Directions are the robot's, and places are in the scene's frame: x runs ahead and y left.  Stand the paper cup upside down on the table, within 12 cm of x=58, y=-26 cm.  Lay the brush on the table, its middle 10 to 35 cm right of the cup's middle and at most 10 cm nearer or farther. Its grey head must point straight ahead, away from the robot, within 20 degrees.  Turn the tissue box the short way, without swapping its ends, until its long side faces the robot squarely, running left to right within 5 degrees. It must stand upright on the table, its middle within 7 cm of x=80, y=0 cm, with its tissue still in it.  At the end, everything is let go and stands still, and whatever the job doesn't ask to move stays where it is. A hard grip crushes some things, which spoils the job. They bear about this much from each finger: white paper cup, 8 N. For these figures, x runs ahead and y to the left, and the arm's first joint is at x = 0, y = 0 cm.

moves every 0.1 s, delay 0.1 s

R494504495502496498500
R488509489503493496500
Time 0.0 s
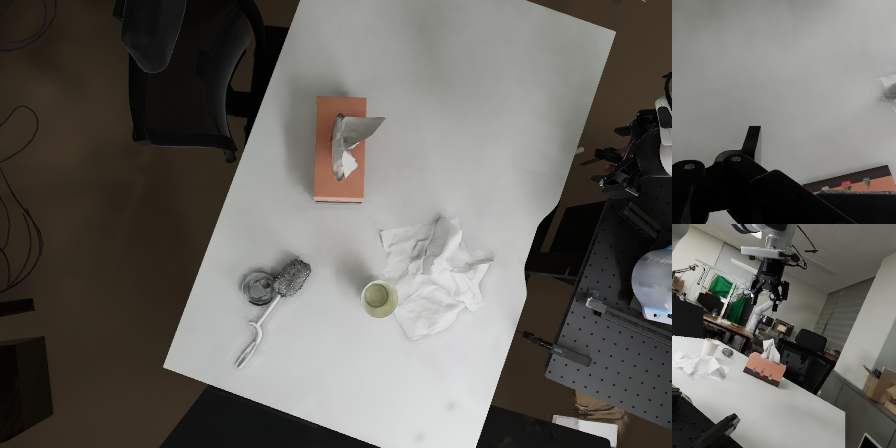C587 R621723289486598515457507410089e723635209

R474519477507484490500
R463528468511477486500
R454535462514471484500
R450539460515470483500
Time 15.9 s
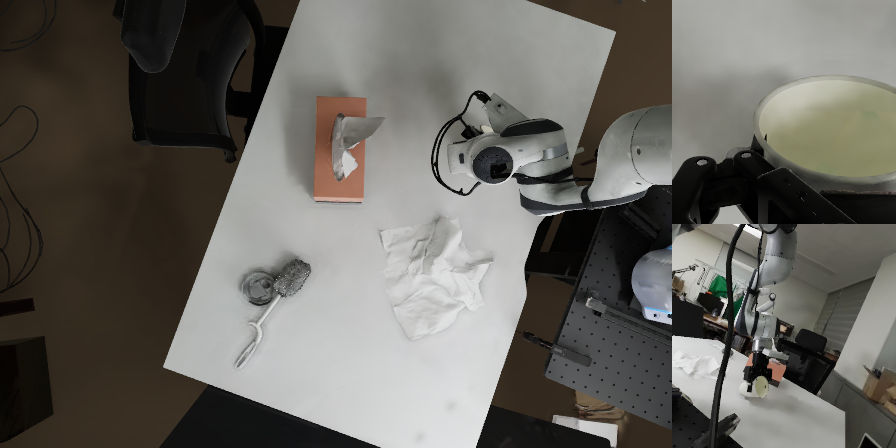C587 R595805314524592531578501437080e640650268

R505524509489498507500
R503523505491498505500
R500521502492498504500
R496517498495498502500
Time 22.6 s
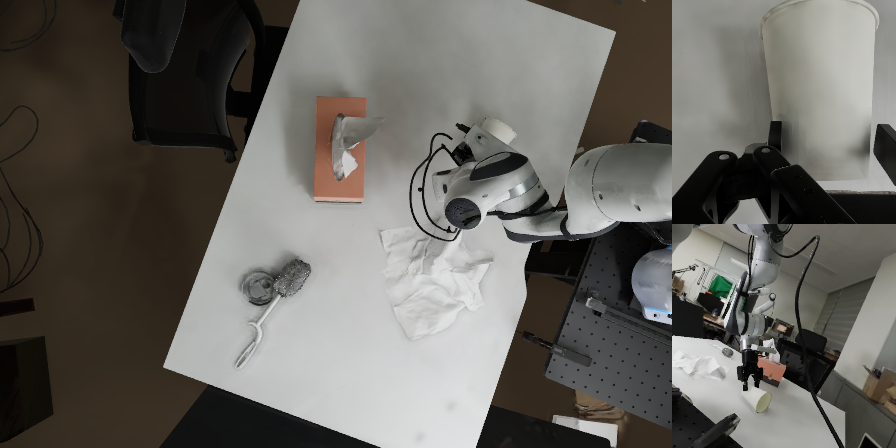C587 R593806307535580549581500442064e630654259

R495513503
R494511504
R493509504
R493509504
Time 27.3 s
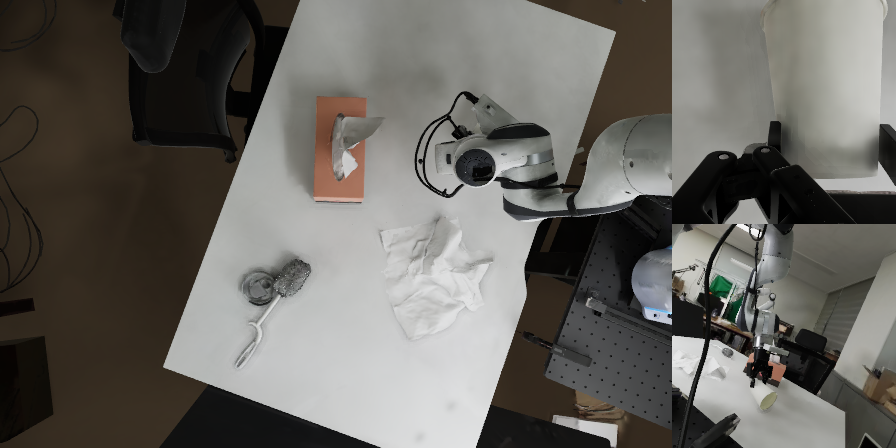C587 R589801313526592529575500433064e638650265

R499475502482506519500
R499477502483506519500
R500480503483506519500
R500482504484506519500
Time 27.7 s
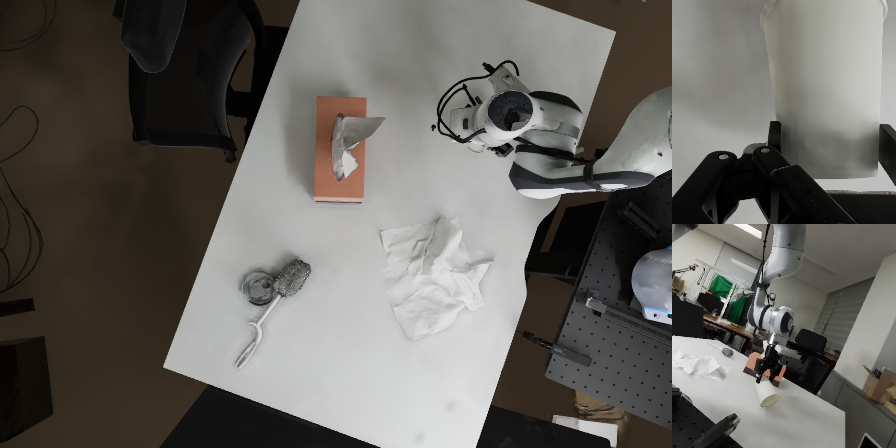C587 R587795316511599509568499427064e649646271

R500484505485506520500
R500486506486507520500
R500489506486507521500
R498492507486507521500
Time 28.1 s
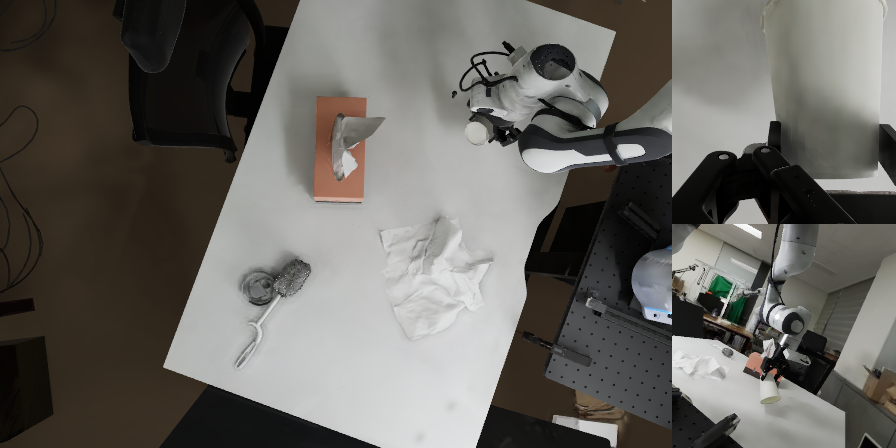C587 R587791319492599491562498422064e660645278

R497495508486507522500
R495497509487507522500
R494499510487507523500
R492500511488507523500
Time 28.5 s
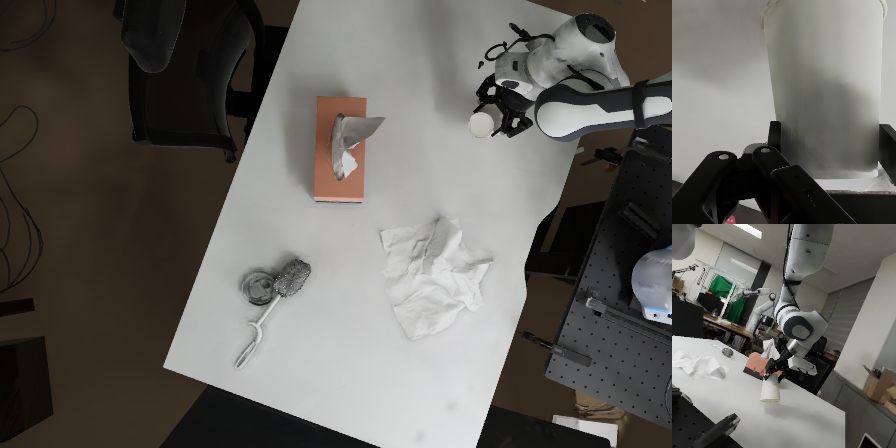C587 R588788322471593478556497417064e674648286

R491502512488508524500
R489502513488508525500
R489504514488509525500
R489504515489509526500
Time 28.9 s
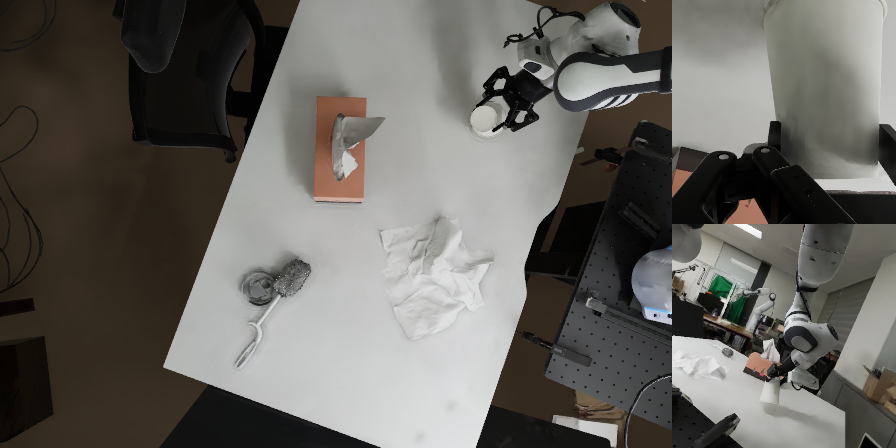C587 R588789325451581469550497413064e689657295

R489504515489509526500
R489504515489509526500
R489502514490508524500
R489500512492506521500
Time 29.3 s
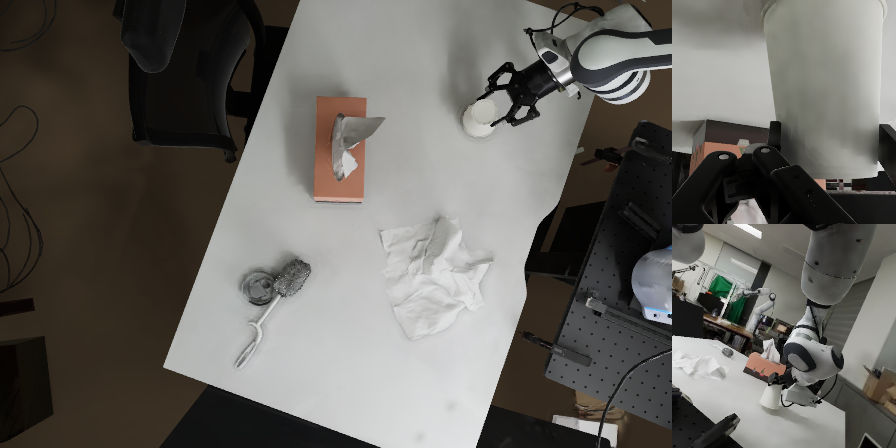C587 R588792328432565466542497409064e704672302

R490497508495504515500
R491494505497502510500
R492492502499500505500
R494491500500499503500
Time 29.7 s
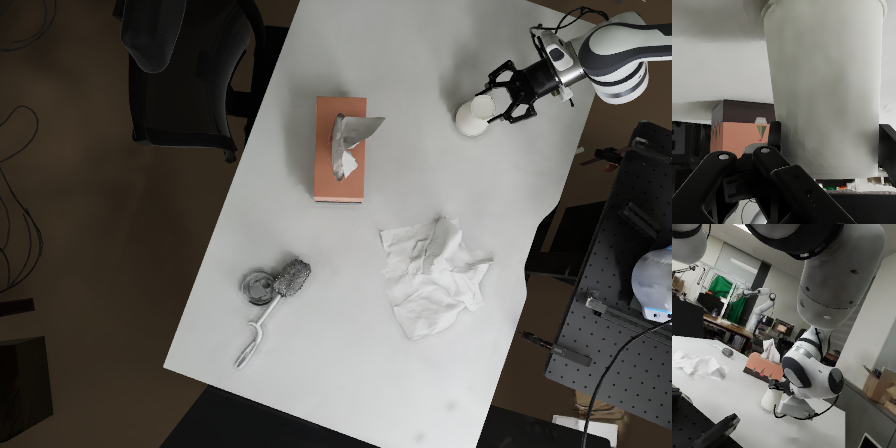C587 R587794331422553467537497407064e712685304

R496492500
R498493499
R500496499
R501498499
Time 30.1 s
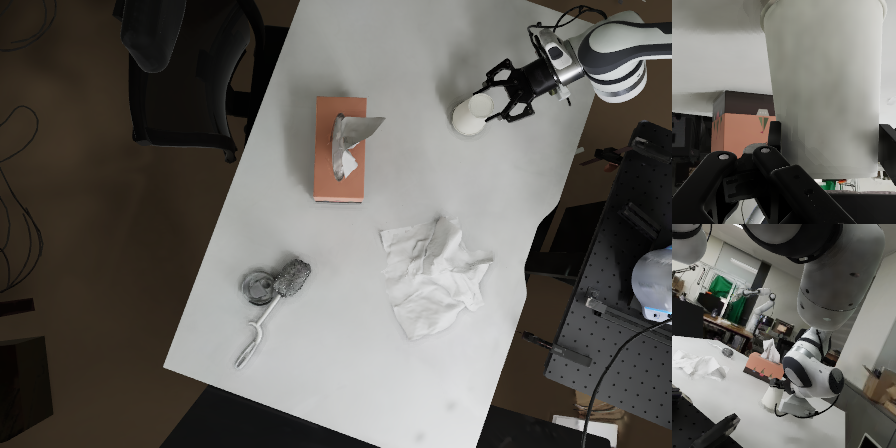C587 R585792331421551466538498407064e712686304

R502499499
R502499500
R502500500
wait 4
R501501499
R501503499
R501507499
R501510499
R501512499
R500514499
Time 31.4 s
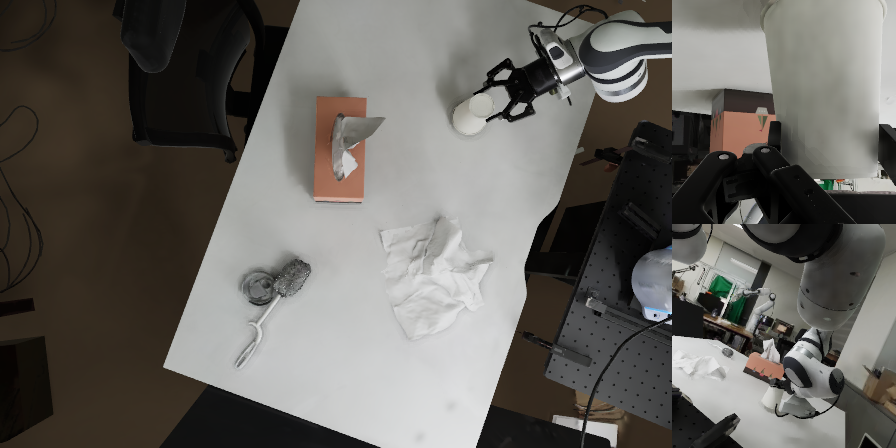C587 R586792331421551466538498408064e713686304

R499512499
R497510499
R496509499
R496508499
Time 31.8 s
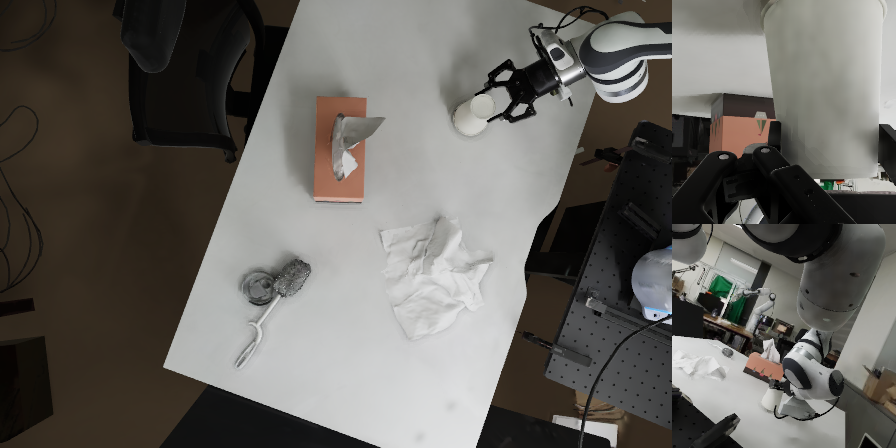C587 R587794331421551466538498408064e713686304

R496508499500500500525
R496508500500500500525
R497506502500500500522
R498504503501500500512
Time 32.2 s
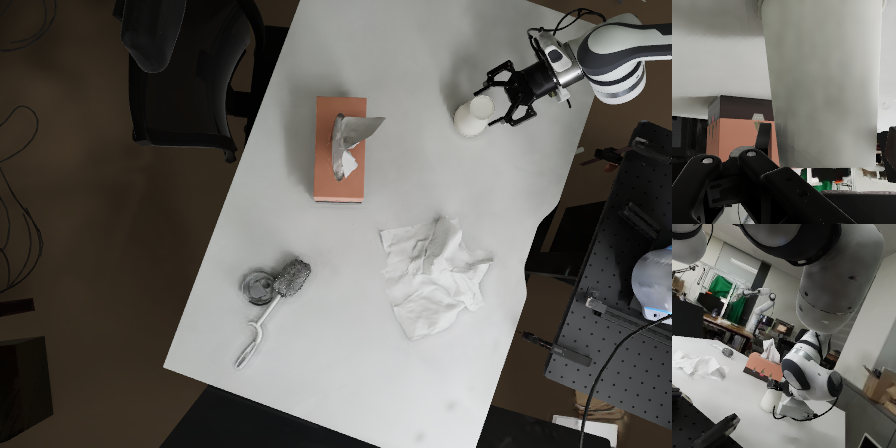C587 R586795330421551466539498408081e712687304

R499502503
hold
hold
hold
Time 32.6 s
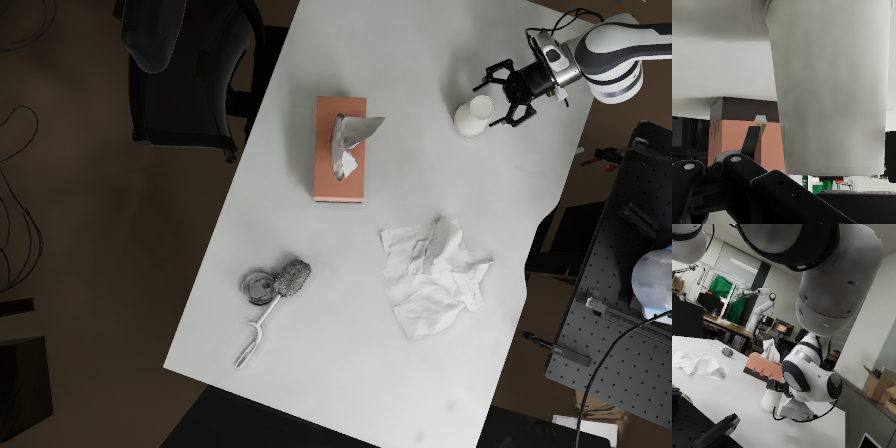C587 R585796331421551466538498408089e712688305

hold
hold
hold
hold
hold
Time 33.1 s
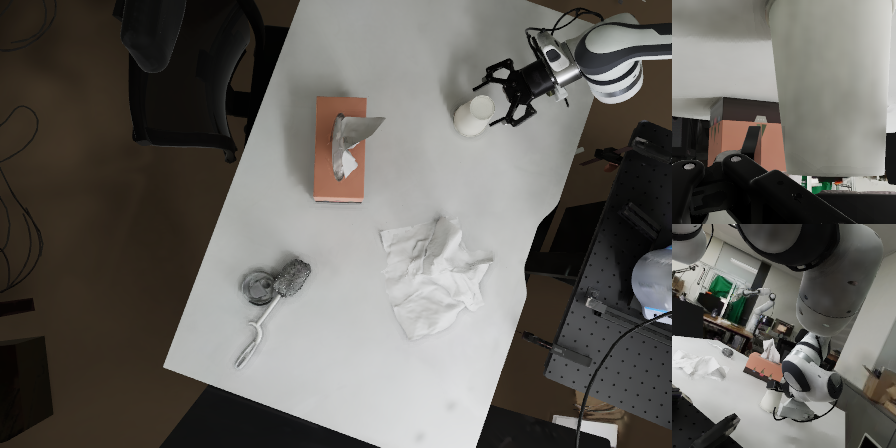C587 R585796331421551466539499408089e712688305

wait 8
R503493500
R506486501
R512469504
R519454507
R514450500499504496500
R508453491499507491500
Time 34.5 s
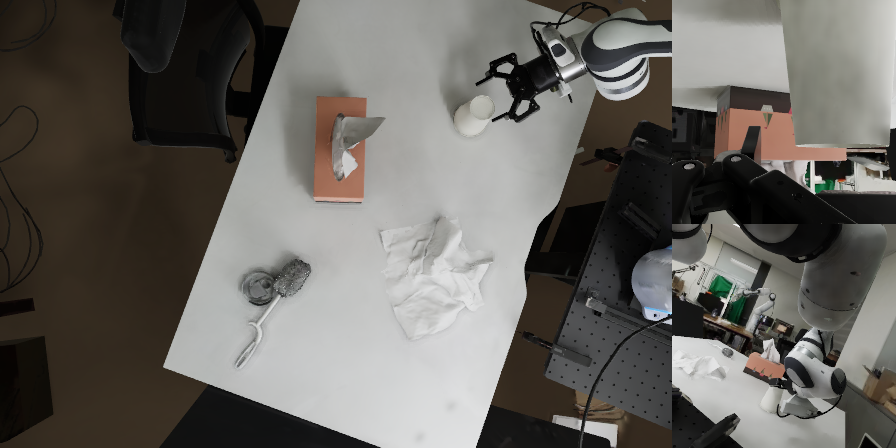C587 R586790333420550468537500407089e713684303

R489466475499512486500
R473479465500517481500
R461490456500519478500
R456498453500520477500
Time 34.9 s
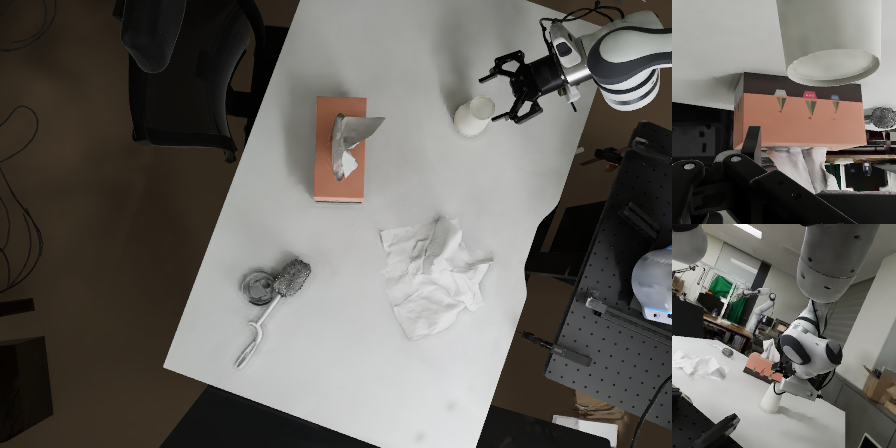C587 R581779329421558478524496403089e711673300

R453503455501520476500
R453506459501521476500
R452508463502522477500
R452510467503522477500
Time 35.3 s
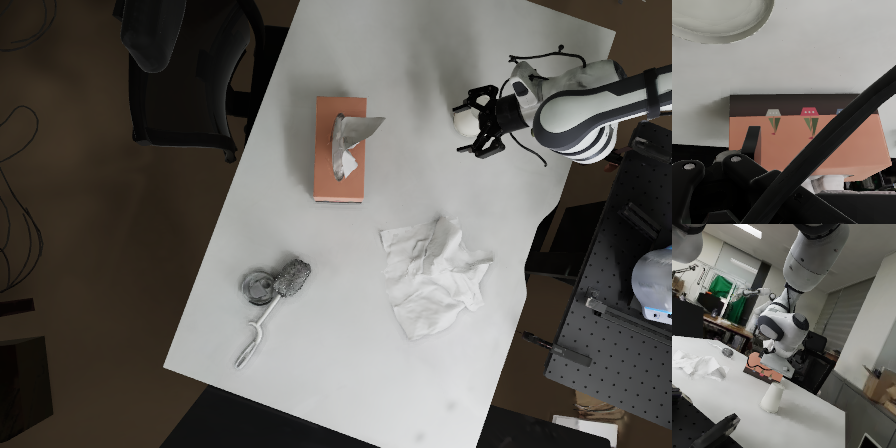C587 R565782312433573492503491400089e686663298

R457510475503521479500
R462501488504518485500e403465424
R467499493503516488500e419473420
R467493495502515491500
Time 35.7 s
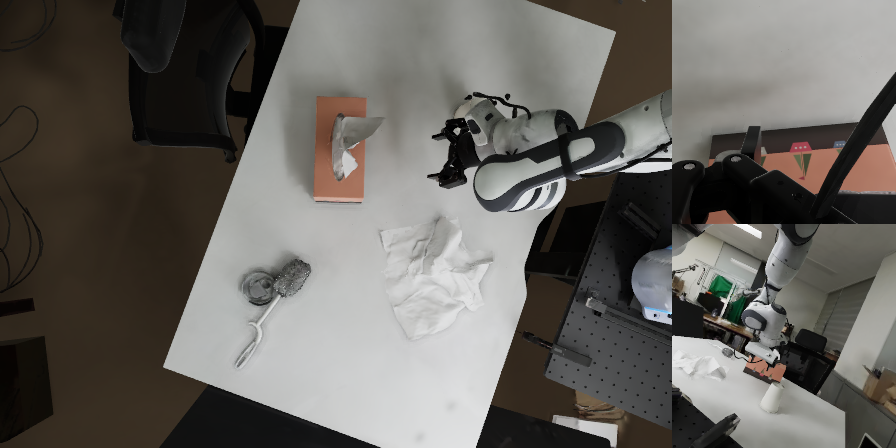C587 R554789300450586504484495401089e652654282

R469497493500513492500
R473496493499510495500
R473500488499510495500
R480501489498508496500e475502456
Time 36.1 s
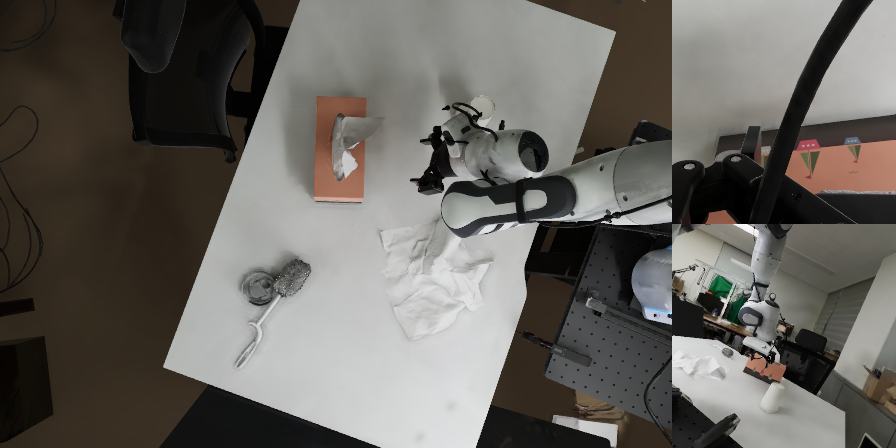C587 R546789298458590513473501404089e635650260

R487503493498506497500
R494503497497503498500
R499504501496502499500
R500504502496501499500
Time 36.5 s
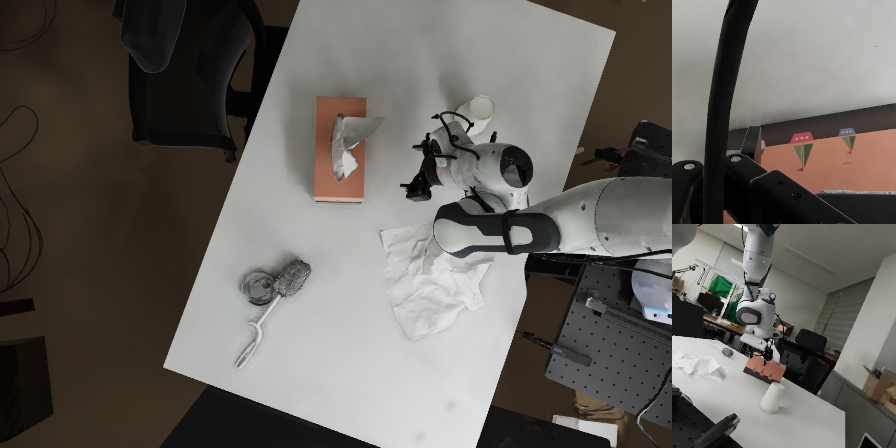C587 R542788296461591516468503405089e630650250

R498504500496500499500
R497503498
R497502498
R497502498
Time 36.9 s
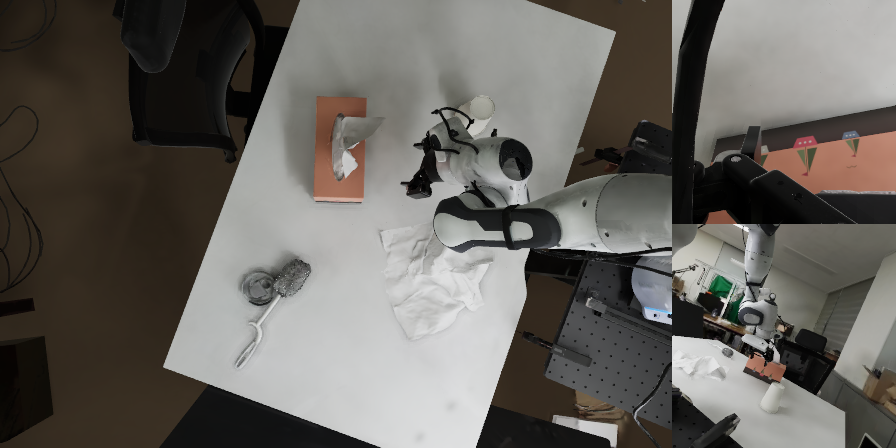C587 R543789296462592514467500406089e630650250

R498502498
R499502499
hold
hold
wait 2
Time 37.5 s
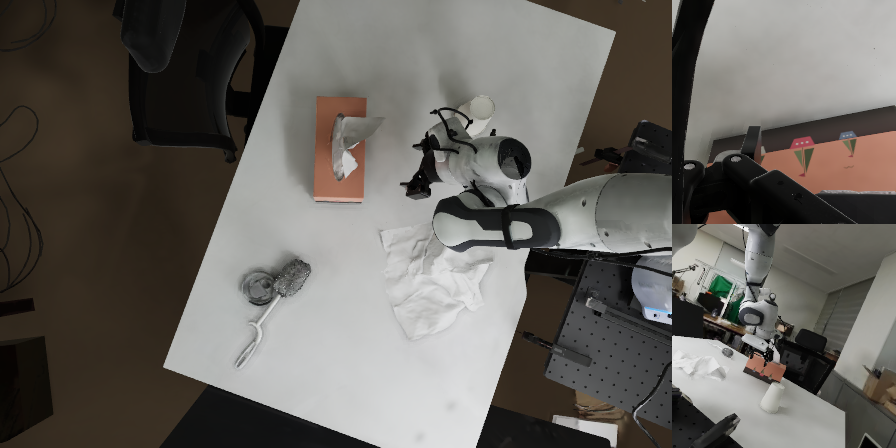C587 R542789296462592513467500405089e630650250

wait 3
R495505500
R491510500
R481523501
R472534502
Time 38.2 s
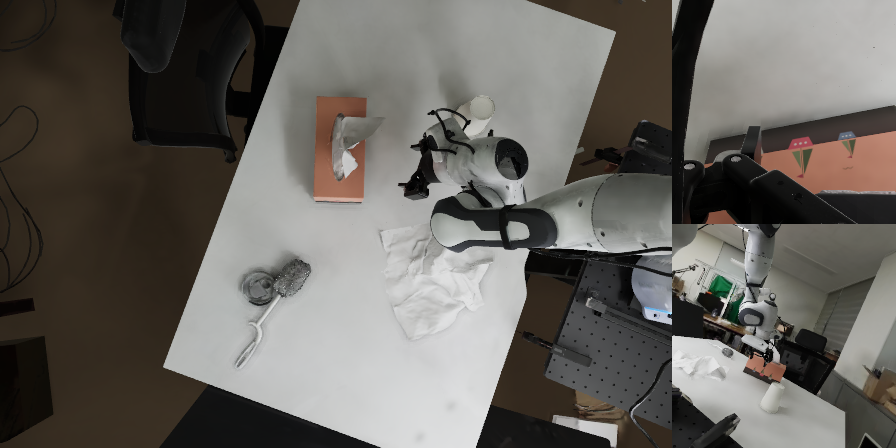C587 R541790296462592512468500405089e628652251

R465537503
R460536505
R460527506
R460518505
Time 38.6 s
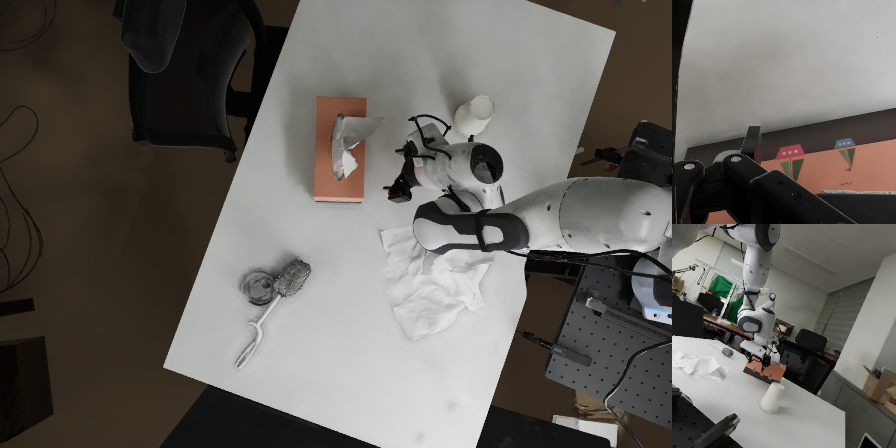C587 R532799295462592512468499405089e621661251

R463509504501501501500
R466504502501502501500
R469501501
R471501501500503500500
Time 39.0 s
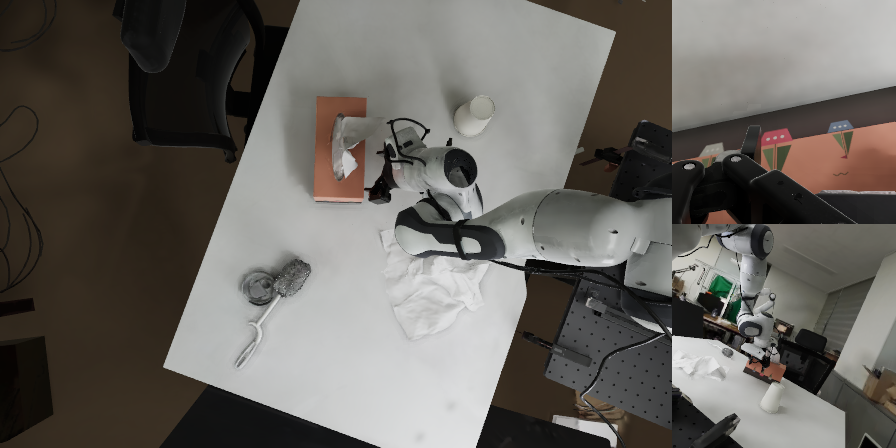C587 R521803295462591513467500406089e615668247

R471501501
R471501502500503499500
R470502503
R470502504501503500500
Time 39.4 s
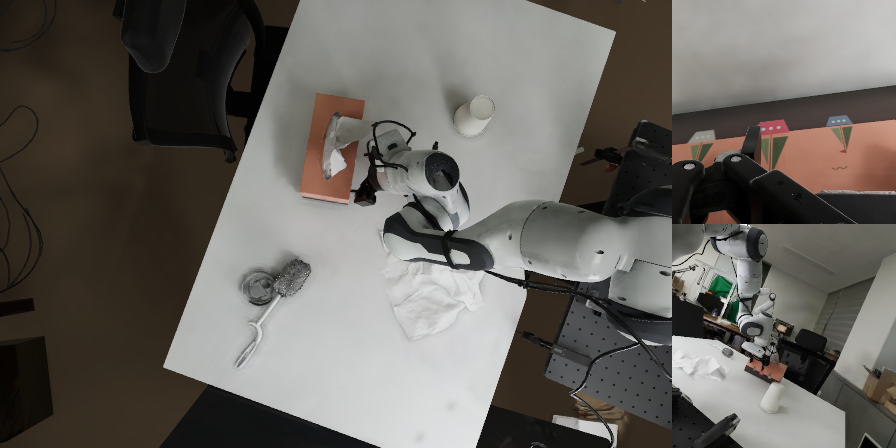C587 R514802294462592514465499406089e612673242

R470502505501503500500
R470502505501503500500
R475502507
R480502508
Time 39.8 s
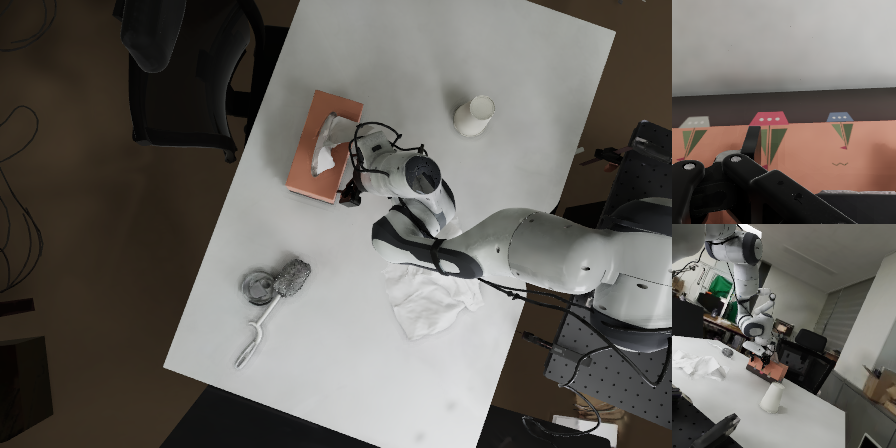C587 R506803293463592515462500407089e610678239

R487502507
R492501507
R496500505
R498500504
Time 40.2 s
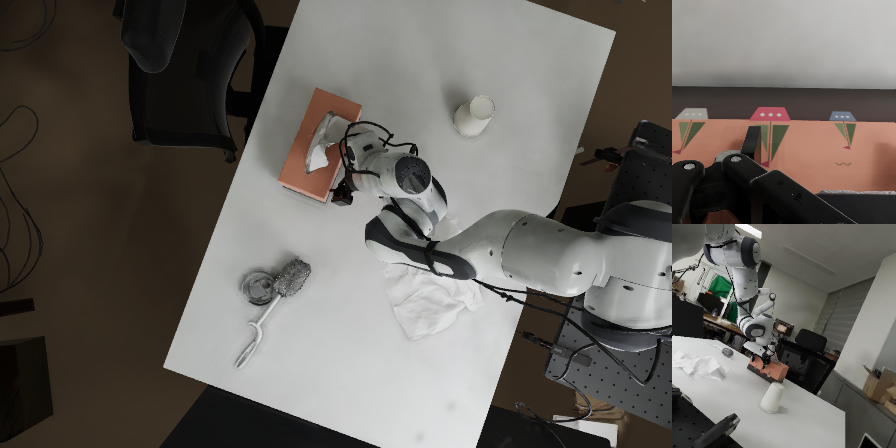C587 R502803294462591515462500408089e609682238

R499499504
R499499504
R499499503
R499500502
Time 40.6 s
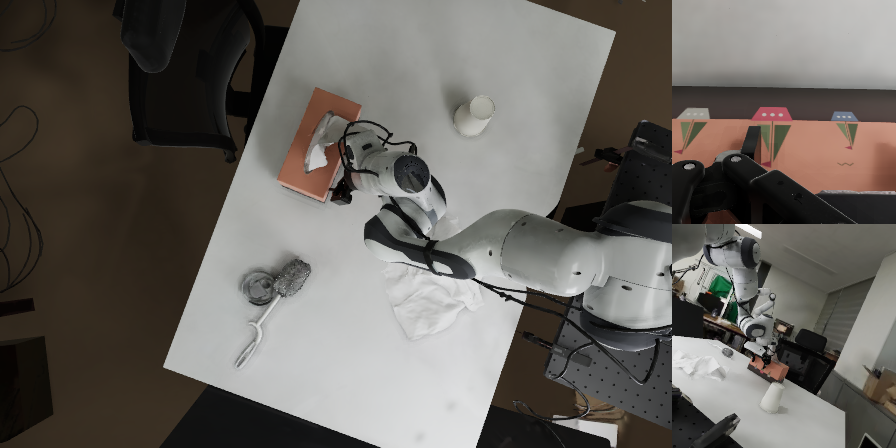C587 R502803295463591516462500408089e608682238

hold
hold
hold
hold
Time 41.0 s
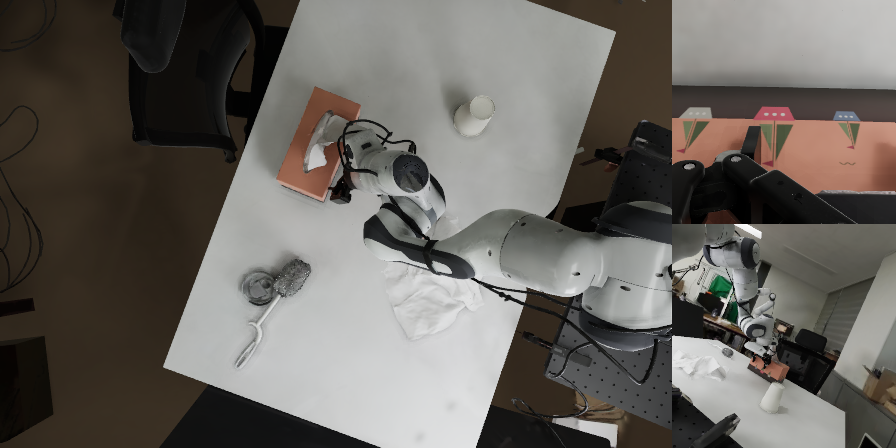C587 R501803295463591516461500408089e609682238

hold
R507495497
R513491495
R525481488499501500500
R538472481499503500500
R535467471494513502500
R529467461488523504500
R517470454484532505500
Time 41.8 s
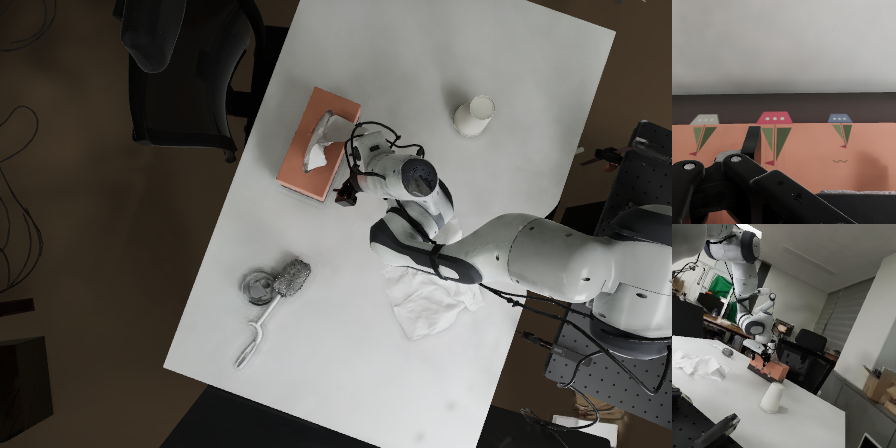C587 R505799292463591516455498411089e610677235

R509476451482537505500
R502482449480539505500
R497486450479541505500
R493489451479541505500
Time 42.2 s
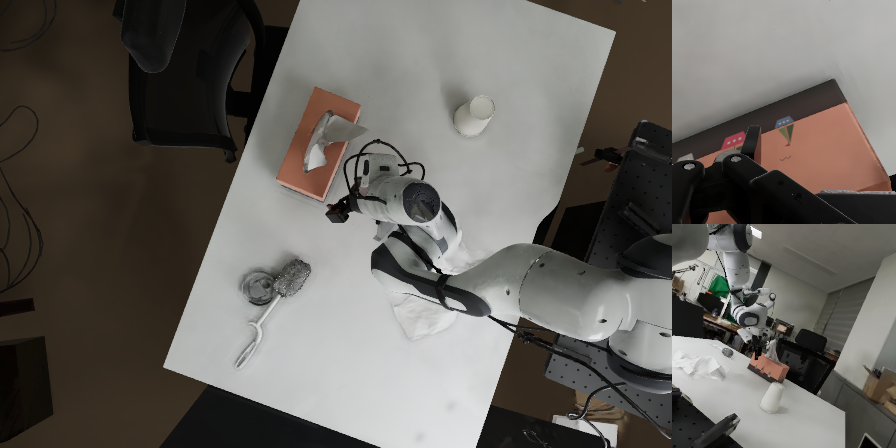C587 R503792278463592514427481434089e612672225

R488491453479542505500
R482494453480542506500
R476498453480541506500
R473503453480541506500
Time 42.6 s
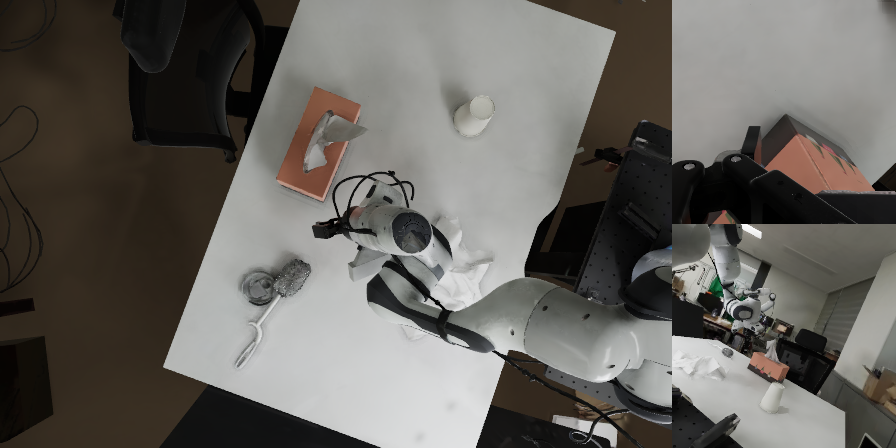C587 R498788263463592511409467475089e613672215

R471506453480541506500
R470509454480542506500
R469511454480542506500
R471514456483536506500
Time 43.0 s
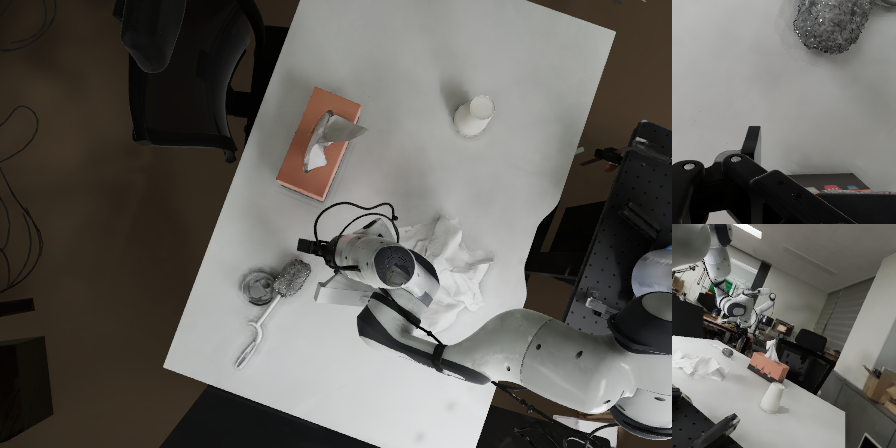C587 R490788248462592509410461521089e613678206

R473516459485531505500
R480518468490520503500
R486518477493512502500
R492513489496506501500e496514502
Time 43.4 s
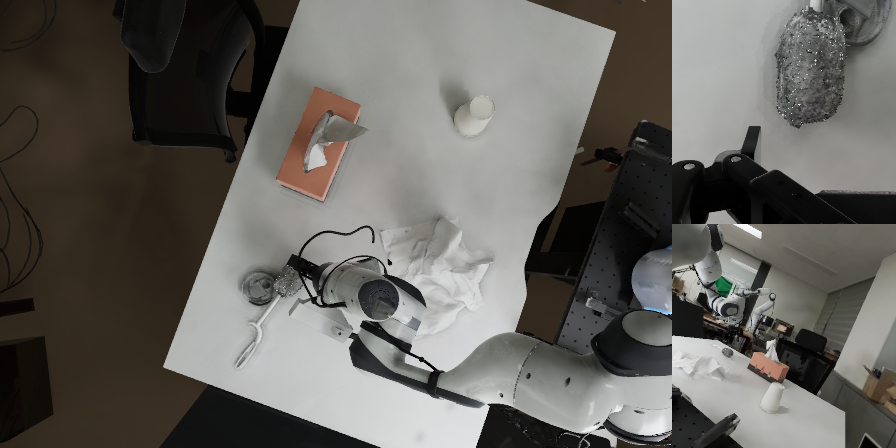C587 R483792234461592509422462549089e612686201

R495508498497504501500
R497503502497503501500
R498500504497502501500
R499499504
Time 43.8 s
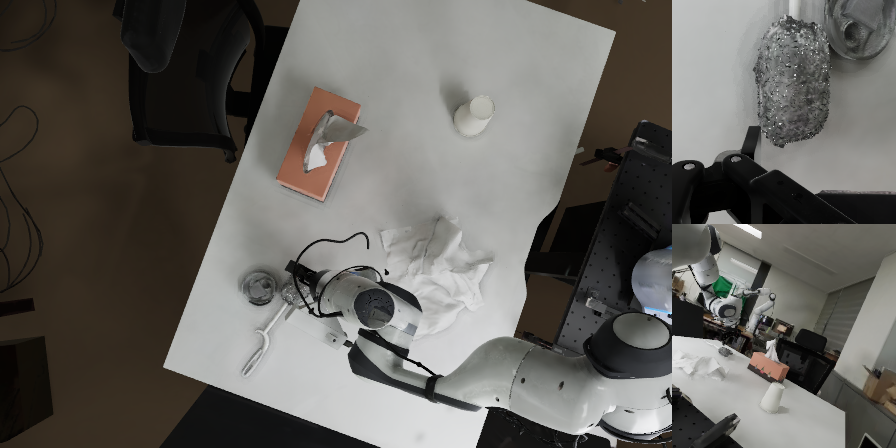C587 R482794232461592509424462553089e612690200

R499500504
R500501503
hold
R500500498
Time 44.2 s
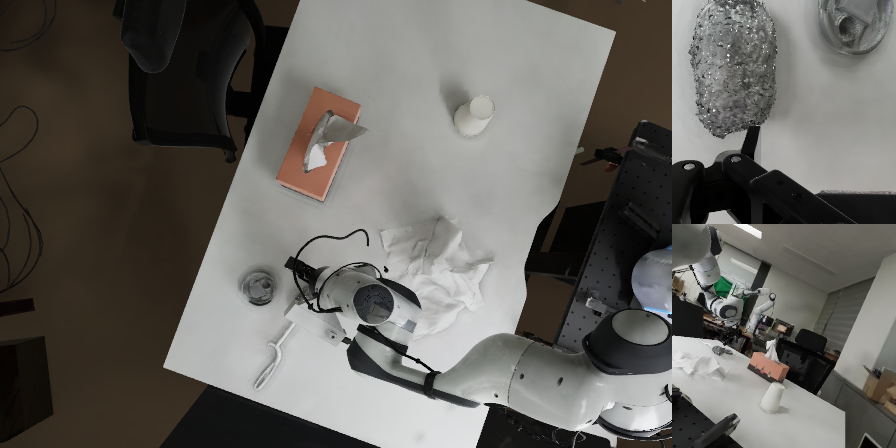C587 R482794233461592508425463554089e611690201

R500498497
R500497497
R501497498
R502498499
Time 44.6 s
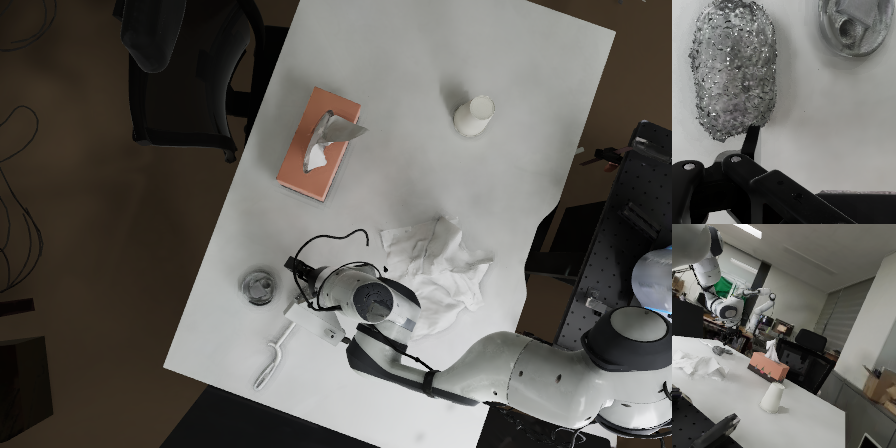C587 R481795233460591507425463554089e611690202

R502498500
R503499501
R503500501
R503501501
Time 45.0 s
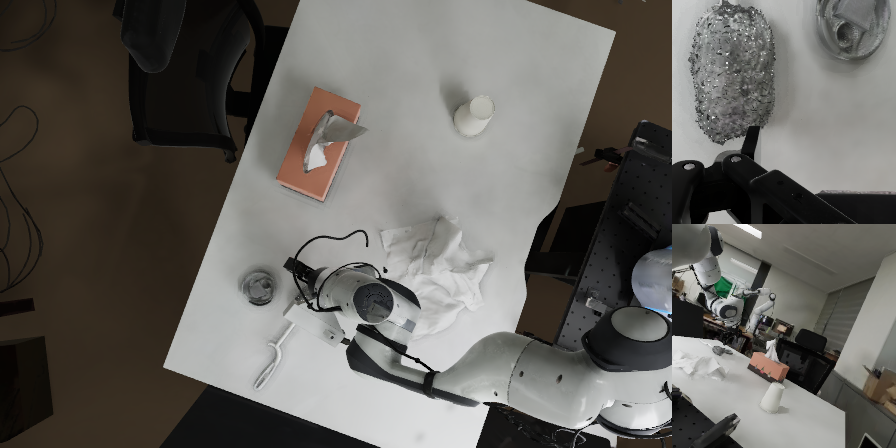C587 R481794233460591507425463555089e611690202

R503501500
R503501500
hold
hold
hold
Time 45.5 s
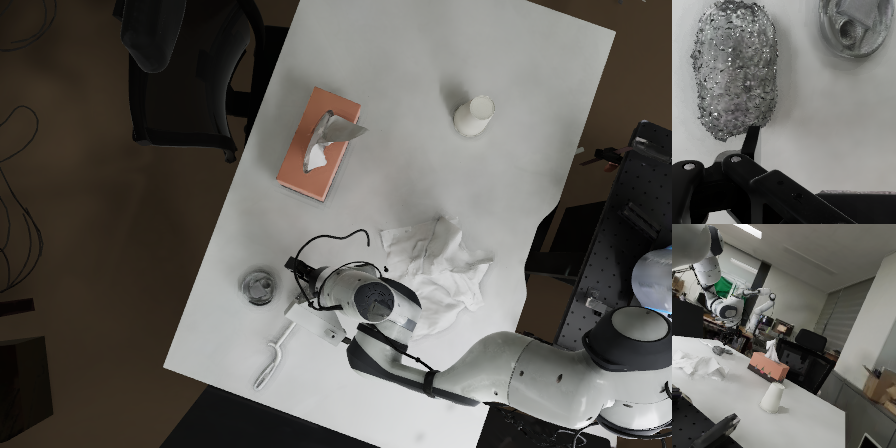C587 R482794233460591507425463554089e611689202

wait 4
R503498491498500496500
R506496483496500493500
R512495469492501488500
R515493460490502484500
